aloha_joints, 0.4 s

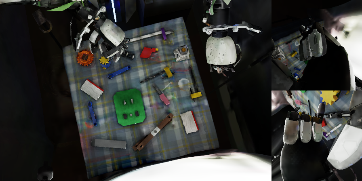R joints -39 -64 21 -114 -44 1, 307 -82 60, 7 -7 -100, -59 -81 1, 62, tips 37 119 73, 39 31 81, 22 77 8, 37 76 -6, 51 75 -20. L joints 13 -35 45 48 35 41, 426 318 133, -8 2 -100, 98 -19 -8, 61, tips 44 -113 70, 41 -25 73, 27 -70 9, 41 -69 -5, 55 -66 -17. Camera 666 -52 1104, -19 5 -98, 23 97 0
[0.229, -0.620, 0.782, 0.831, 0.605, 0.713, 0.64, 0.044, -0.113, 0.070, 0.041, -0.025, 0.073, 0.027, -0.070, 0.009, 0.041, -0.069, -0.005, 0.055, -0.066, -0.017, -0.682, -1.121, 0.368, -1.981, -0.776, 0.021, 0.65, 0.037, 0.119, 0.073, 0.039, 0.031, 0.081, 0.022, 0.077, 0.008, 0.037, 0.076, -0.006, 0.051, 0.075, -0.020]

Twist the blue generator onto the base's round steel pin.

[0.229, -0.620, 0.782, 0.831, 0.605, 0.713, 0.62, 0.044, -0.113, 0.070, 0.041, -0.025, 0.073, 0.027, -0.070, 0.009, 0.041, -0.069, -0.005, 0.055, -0.066, -0.017, -0.709, -1.138, 0.372, -2.070, -0.854, -0.073, 0.64, 0.037, 0.119, 0.073, 0.039, 0.030, 0.081, 0.022, 0.077, 0.008, 0.037, 0.076, -0.006, 0.051, 0.075, -0.020]
